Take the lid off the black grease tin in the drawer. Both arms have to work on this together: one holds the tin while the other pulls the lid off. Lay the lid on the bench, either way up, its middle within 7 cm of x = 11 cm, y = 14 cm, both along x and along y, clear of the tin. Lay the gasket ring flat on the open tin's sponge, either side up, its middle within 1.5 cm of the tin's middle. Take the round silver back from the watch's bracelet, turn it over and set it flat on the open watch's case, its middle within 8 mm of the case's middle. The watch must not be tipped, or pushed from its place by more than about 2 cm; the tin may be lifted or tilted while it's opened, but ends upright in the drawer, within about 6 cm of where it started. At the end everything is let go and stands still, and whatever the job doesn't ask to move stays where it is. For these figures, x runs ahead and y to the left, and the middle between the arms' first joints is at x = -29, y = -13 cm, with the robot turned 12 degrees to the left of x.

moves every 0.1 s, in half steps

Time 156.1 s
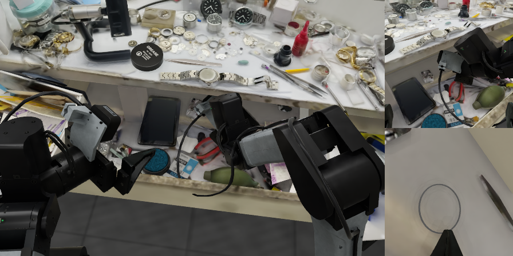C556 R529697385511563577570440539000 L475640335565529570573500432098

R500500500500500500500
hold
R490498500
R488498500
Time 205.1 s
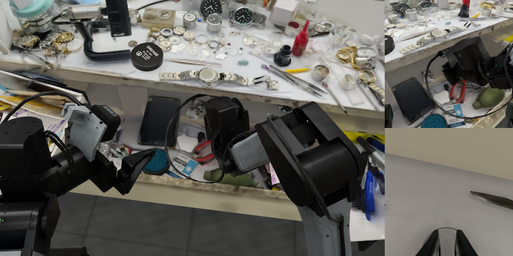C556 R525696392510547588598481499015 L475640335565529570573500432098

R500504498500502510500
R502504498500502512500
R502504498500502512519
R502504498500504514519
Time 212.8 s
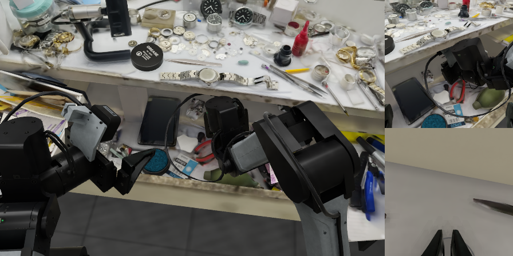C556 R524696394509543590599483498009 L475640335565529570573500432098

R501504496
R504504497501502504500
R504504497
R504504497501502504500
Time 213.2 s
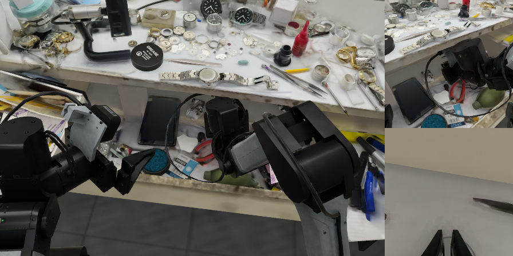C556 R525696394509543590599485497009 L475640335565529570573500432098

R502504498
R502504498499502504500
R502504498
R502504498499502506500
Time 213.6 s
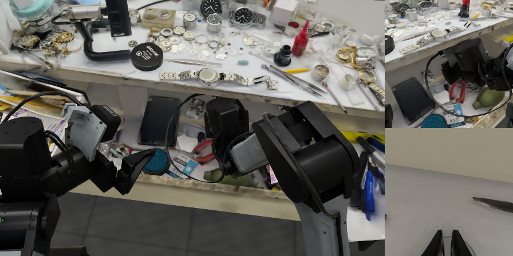C556 R525696394509543590599487497009 L475640335565529570573500432098

R502504498499502506500
R502504500
R502504500499502504500
R502504500
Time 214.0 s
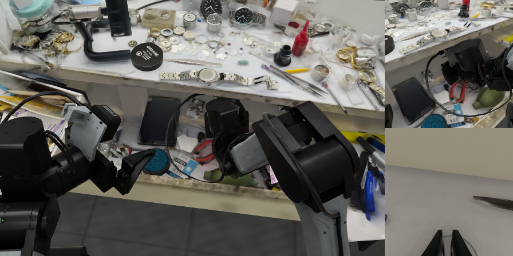C556 R524697394508543590599489496009 L475640335565529570573500432098

R504504499499502504500
R504504499499502504500
R502504500
R502502500500502502500
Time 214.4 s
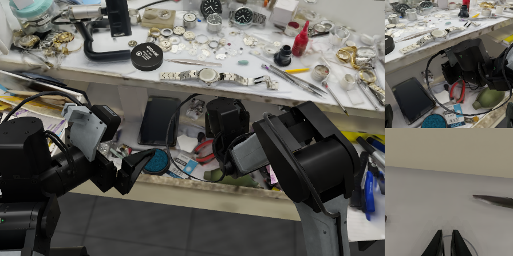C556 R525697394508543590600492495009 L475640335565529570573500432098

R502502500500502502500
R502502500501502504500
hold
R502502500501502504500
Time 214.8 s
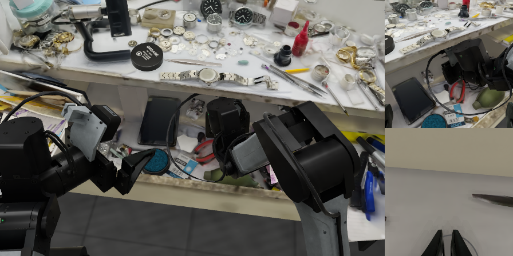C556 R525697394508543590600494494009 L475640335565529570573500432098

R502502500501502504500
R502502500501504504500
hold
R502502500501502504500
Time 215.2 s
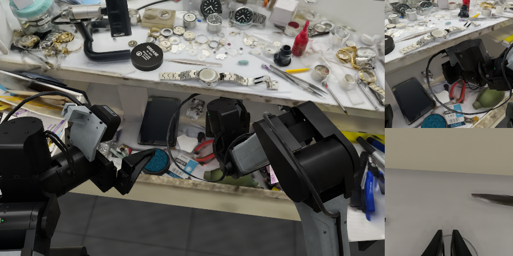C556 R525697394508543590600496493009 L475640335565529570573500432098

R502502500501502504500
R502502498499504504500
R502502498499504504500
hold
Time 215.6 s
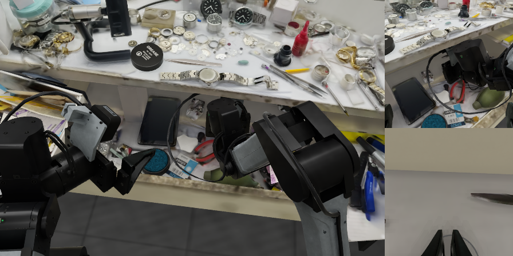C556 R525697394508543590600497492009 L475640335565529570573500432098

hold
hold
hold
hold
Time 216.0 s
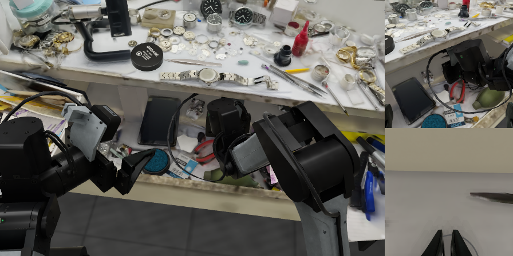C556 R525697394508543590600499491009 L475640335565529570573500432098

hold
hold
hold
R500500498500498498540
R501500496497498496540
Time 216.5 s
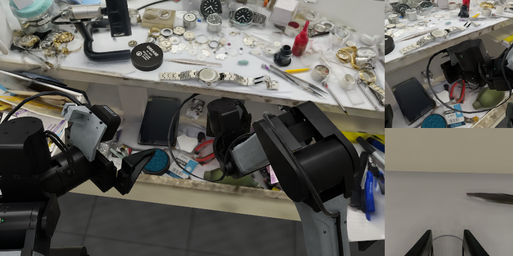C556 R526697394510543590599498490037 L475640335565529570573500432098

R495500497498496500522
R493500497
R495500493
R494500489496496501500
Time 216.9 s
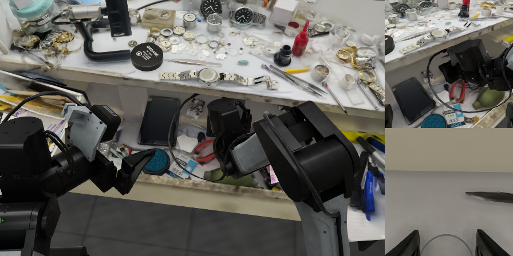C556 R526697394510543590599498489049 L475640335565529570573500432098

R495500485494496501500
R495500483494496499500
R497500480491496497500
R497500480493496497500
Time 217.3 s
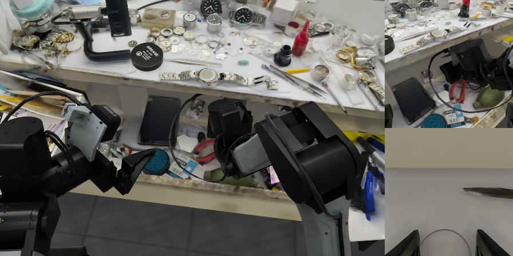C556 R527697392510544589599499489049 L475640335565529570573500432098

R497500482494496499500
R496498487496496499500
R494498489496494499500
R492498491497494496500
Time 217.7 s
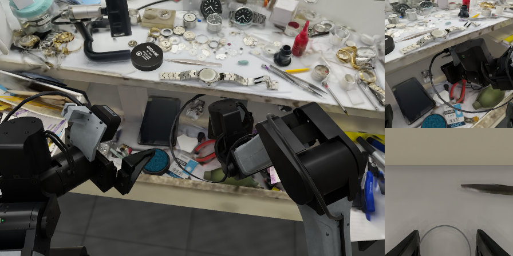C556 R527698391511545589599499489049 L475640335565529570573500432098

R492498491497494496500
R492498491497494496500
R493498493497494496500
R493498495
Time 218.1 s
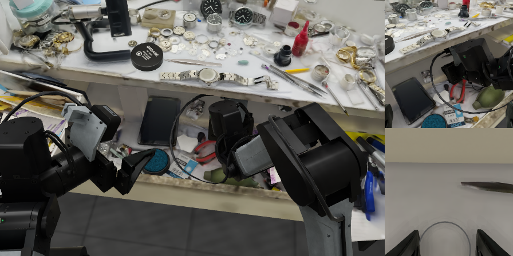C556 R527698391510546588599499489049 L475640335565529570573500432098

R494498499
R494498499
R496498499
R496498499
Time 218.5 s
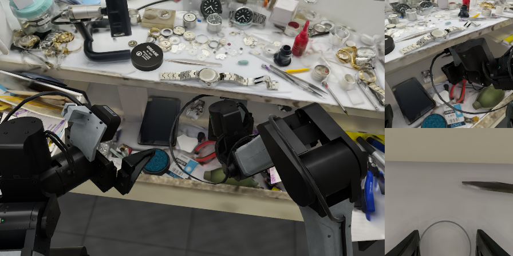C556 R527698390510547588600498490049 L475640335565529570573500432098

R496498501
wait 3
R498498498500500502500
R495500497
R495502495498500502500
R495502493496502503500
R495502493
R495502495
R493500495
R493500495
R493500495
R493500495
R493500495
R493500495
R493500495
R493500495
R493500495
R495500495
R493500495
R493500495
R493500495
R493500495
R493500495
R495496495
R495494493500500502500
R494494491
R494496489499500504500
R494496489
R494498489
R494498491
R494500491
R494500491
R494500491
R496500490
R496502490
R496502490
R496502490
R496502490
R496502490
R496502490
R496502490
R496502490
R496502490
R496502490
R496502490
R496502490
R496502490
R496502490
R497502492
R499502494500502502500
R499502496
R500502498502500500500
hold
hold
R498502498502500500488
R498502498502500500488
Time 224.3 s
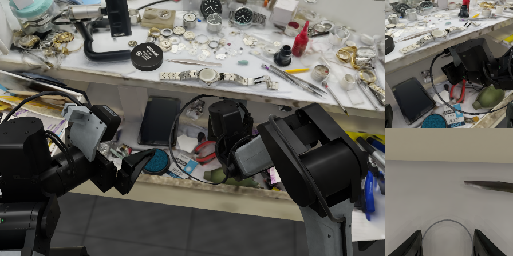C556 R526698390508547588600498491043 L475640335565529570573500432098

R502502498502500500493
R504502499502502498495
R504502499502502500495
R504502499502502500495
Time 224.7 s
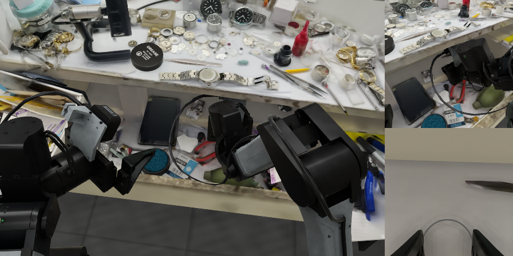C556 R526698390508547588600498492042 L475640335565529570573500432098

R504502499502502500506
R504502499
R504502499
R504502499
R504502499
R504502499
R504502499
R504502499
R504502499
R504504499
R504502499
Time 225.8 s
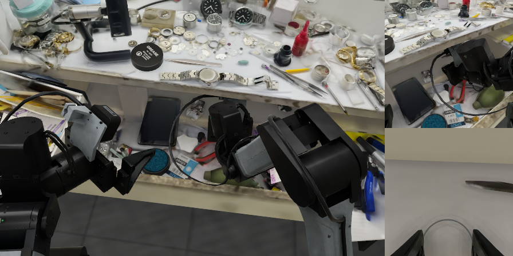C556 R526698390508546588600498492042 L475640335565529570573500432098

R504504499
R504504499
R504502499
R504502499
R504502499
R504504499
R503502504
R503500508
R502500512504502499500
R501498516
R501498520
R500498524506504497500
R498498527506504497500
R499496531506504497500
R497496531506502497500
R497498531506502499500
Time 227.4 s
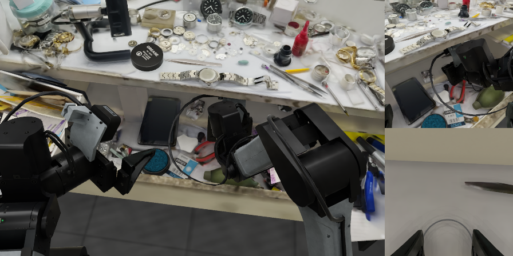C556 R526697390509546588600496492042 L475640335565529570573500432098

R497498529506502499500
R497498529
R498498527
R498498527
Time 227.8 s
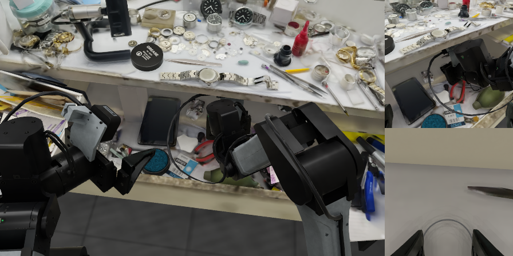C556 R525697392509545589600495492042 L475640335565529570573500432098

R501500518
R505500507503504504500
R509500503
R509500503
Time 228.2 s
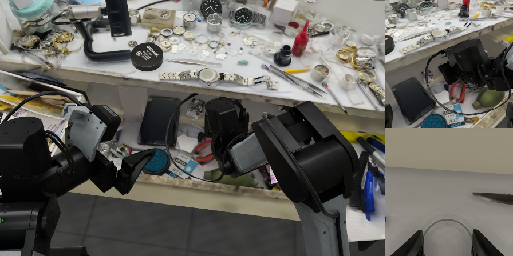C556 R524697394509544590600495493042 L475640335565529570573500432098

R508500501
R504500499
hold
hold
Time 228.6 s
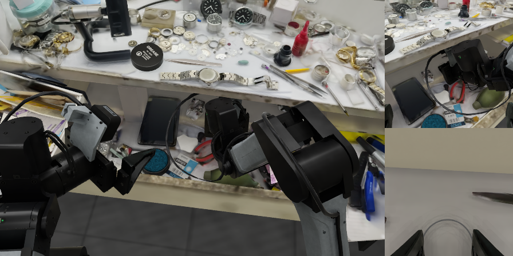C556 R524697394509544590600496492042 L475640335565529570573500432098

R502500500500500498500
hold
R502498500499498494500
R502498500499498494500
R502498500499496492500
R502498500498496490500
R502498500498496490500
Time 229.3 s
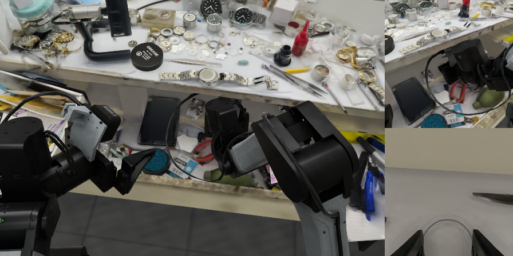C556 R524697394509543590600495493042 L475640335565529570573500432098

R502498500498496490500
R502500500498496490500
R502500500496496490500
R502500500496496490500
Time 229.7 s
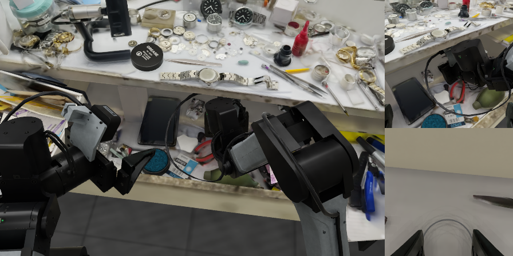C556 R524697394509543590599492494042 L475640335565529570573500432098

R502500498496498490500
R502500498496498490500
R502500498496498490500
R502500498496498488500
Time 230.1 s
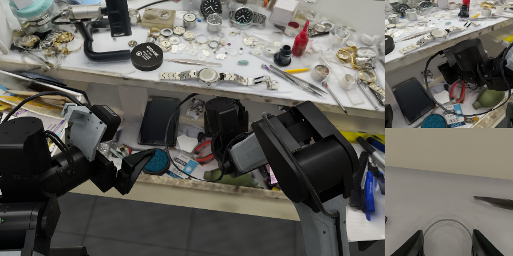C556 R524697394509543590599490495042 L475640335565529570573500432098

R502500498496498488500
R502500498496496487500
R502498498496496487500
R502498498495496485500
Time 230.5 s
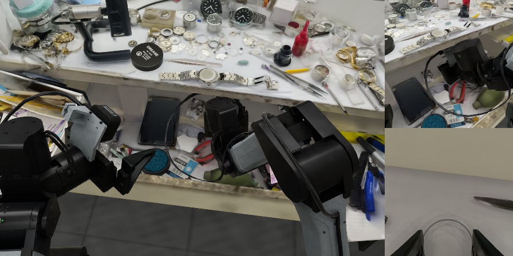C556 R524697394509543590599489495042 L475640335565529570573500432098

R502498498495496483500
R502498498495496483500
R502498498495496481500
R502496500496496478500
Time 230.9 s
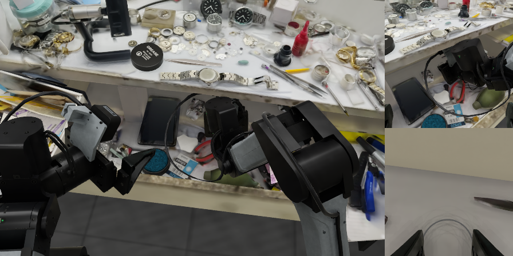C556 R524697394509543590599488496042 L475640335565529570573500432098

R504494499496496478500
R506494499496496478500
R506494501496496478500
R506494501496496476500
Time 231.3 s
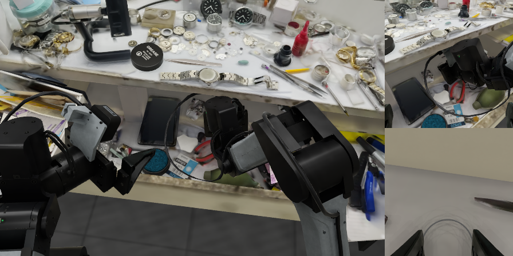C556 R524697394509543590599488496042 L475640335565529570573500432098

R506492501498496476500
R506492499498496474500
R506492499498494474500
R506492499497494472500
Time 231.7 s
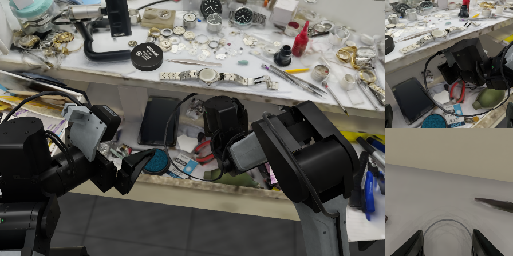C556 R524697394509544589599487496042 L475640335565529570573500432098

R506490499497494472500
R506492499497494470500
R506490499497494470500
R506490497497494470500
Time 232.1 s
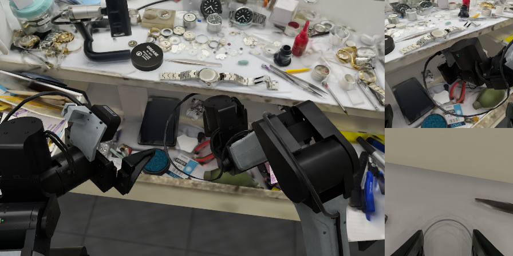C556 R524696395509544589599485497042 L475640335565529570573500432098

R506490497497494470500
R506490497497494468500
R506490497497494468500
R506490497497492468500
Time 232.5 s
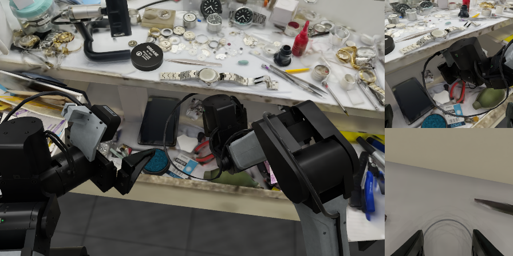C556 R524696395511545589598482497042 L475640335565529570573500432098

R505490495497492470500
R505490495497492470500
R505490493495492470500
R505490491495492470500
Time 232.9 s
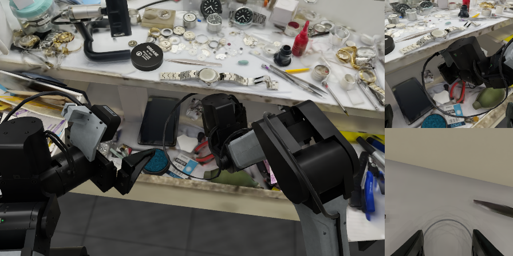C556 R524696395512545588598478498042 L475640335565529570573500432098

R505492491493492473500
R502492489493492473500
R501492492494492477500
R499496492495492485500
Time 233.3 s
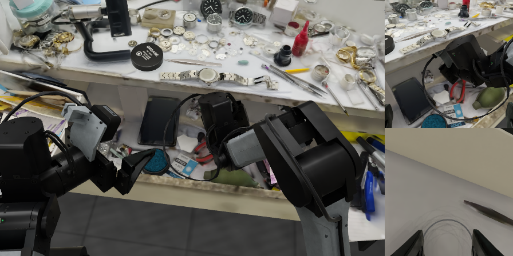C556 R526694393519546587590457502042 L475640335565529570573500432098

R491506497499496508500
R487510504505500532500
R483510505506502537500
R481510505507502539500
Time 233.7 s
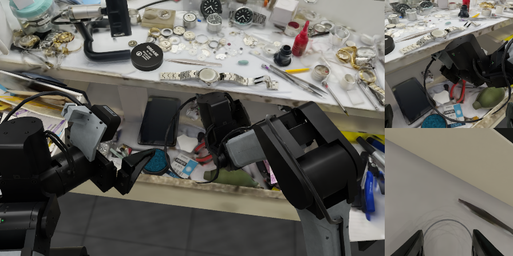C556 R527693393521546586587451505042 L475640335565529570573500432098

R478510504506502537500
R480510503506502536500
R485510505505504532500
R488508504505504528500
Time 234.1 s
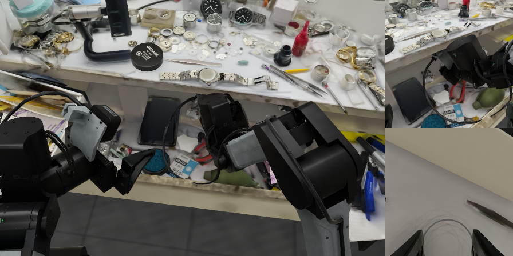C556 R524694393516546587590458506042 L475640335565529570573500432098

R494506503504506522500
R498504502503506516500
R502504502502506510500
R502502502501504506500
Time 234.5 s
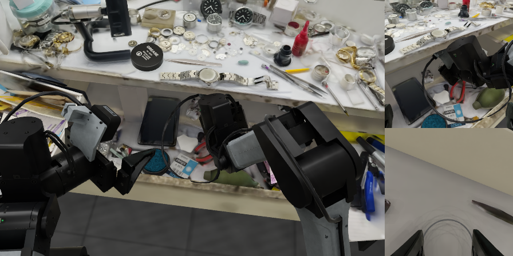C556 R524695393514546588593464505042 L475640335565529570573500432098

hold
hold
hold
hold
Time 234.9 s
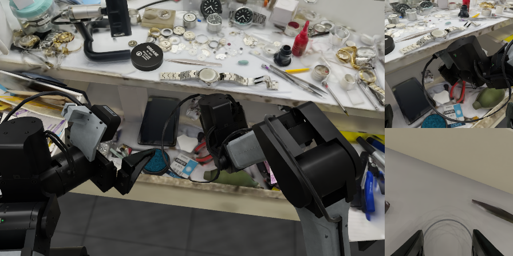C556 R524695393514546588594466503042 L475640335565529570573500432098

R502500498497502496500
hold
R501500496493502495500
R501500494491502495500
R500500490491502495500
R500498486491500493500
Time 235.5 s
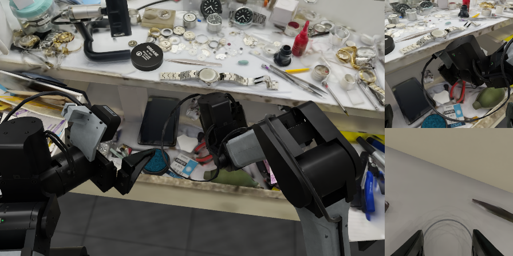C556 R524695393514548587594466503042 L475640335565529570573500432098

R501498484489500494500
R501498484488500492500
R501498482487500492500
R501498480486500490500
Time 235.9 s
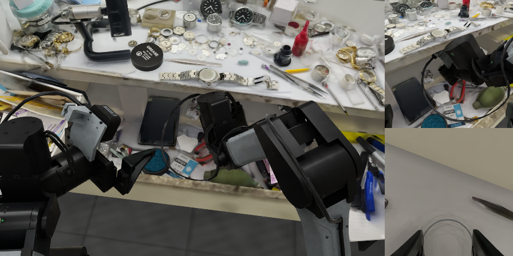C556 R524695393515550585594465504042 L475640335565529570573500432098

R498496478486502490500
R496496478486502490500
R494494479486500490500
R494494479486498490500
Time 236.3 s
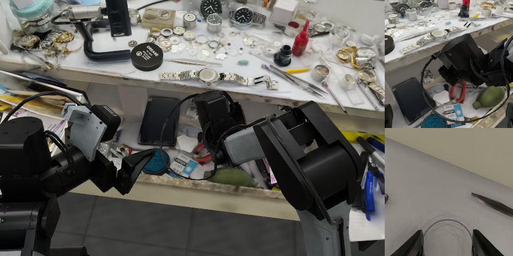C556 R524695392517552584593463504042 L475640335565529570573500432098

R492492479486496488500
R492494479486494488500
R492492479488492488500
R490492479488492488500
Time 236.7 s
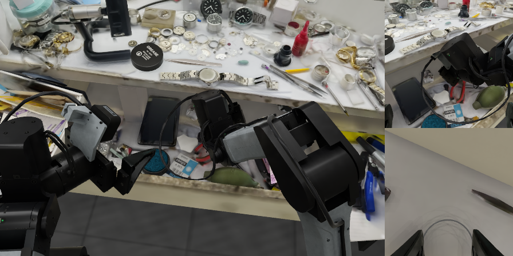C556 R524695391518554582592461505042 L475640335565529570573500432098

R490492479487490486500
R488492480486488486500
R488492478485488484500
R488490478487486484500
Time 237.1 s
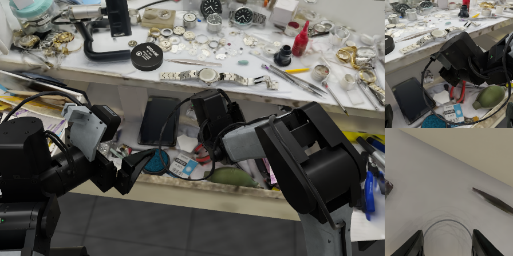C556 R524695390519556581590457508042 L475640335565529570573500432098

R488490478487484484500
R488490480487484484500
R488492478487484484500
R486490478487484484500
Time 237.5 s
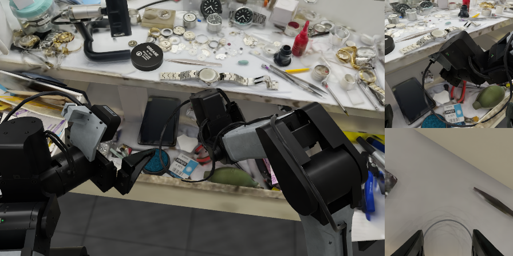C556 R523695389519557580587453513042 L475640335565529570573500432098

R486488478487482484500
R486488478485482484500
R486488478485482484500
R486488478487482484500
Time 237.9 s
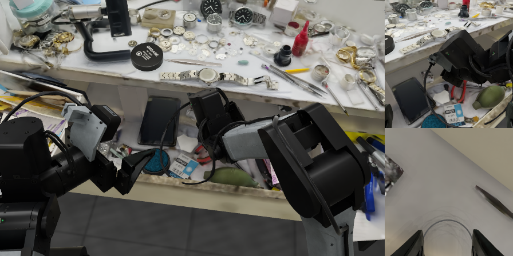C556 R523695388519559578583448520042 L475640335565529570573500432098

R486488478487482484500
R484486478487482484500
R484486478487482484500
R484484478487480484500
